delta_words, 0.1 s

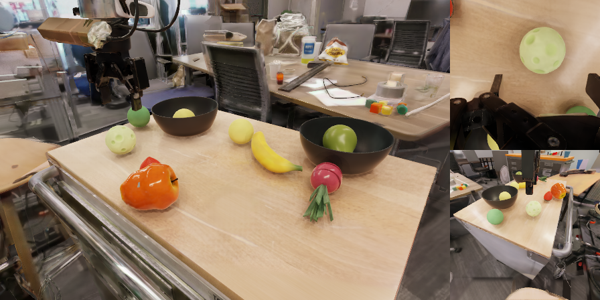R -226 185 558, -3 100 -2, -87 -2 49, 87. Camera 292, -2 47 88, 100 3 0

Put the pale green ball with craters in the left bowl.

R left 9 down 3 near 7 tipaway 1 tipright 2 open 1
